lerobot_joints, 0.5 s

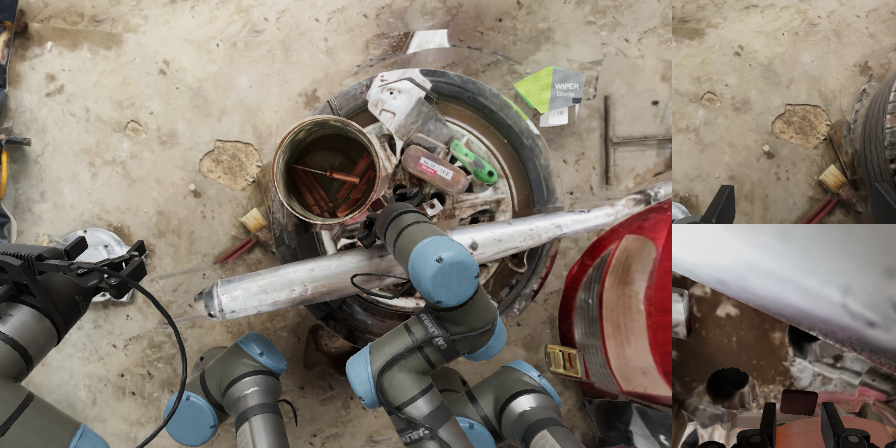R joints -52 -82 -119 -50 91 174, 460 -70 222, 21 21 -95, -71 71 0, 33. L joints -45 -55 -110 -86 71 40, 376 334 403, 46 -3 -88, 2 -100 5, 88. Camera 466 -16 990, -6 3 -100, 8 -100 -4
{"right_j1.pos": -51.5, "right_j2.pos": -82.2, "right_j3.pos": -118.8, "right_j4.pos": -50.0, "right_j5.pos": 91.2, "right_j6.pos": 173.9, "right_grip.pos": 38, "left_j1.pos": -45.2, "left_j2.pos": -54.6, "left_j3.pos": -110.5, "left_j4.pos": -86.3, "left_j5.pos": 70.9, "left_j6.pos": 39.7, "left_grip.pos": 100}

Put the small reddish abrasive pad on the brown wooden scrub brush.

{"right_j1.pos": -51.5, "right_j2.pos": -82.7, "right_j3.pos": -119.3, "right_j4.pos": -49.2, "right_j5.pos": 91.2, "right_j6.pos": 173.9, "right_grip.pos": 38, "left_j1.pos": -45.2, "left_j2.pos": -54.6, "left_j3.pos": -110.5, "left_j4.pos": -86.3, "left_j5.pos": 70.9, "left_j6.pos": 39.7, "left_grip.pos": 100}
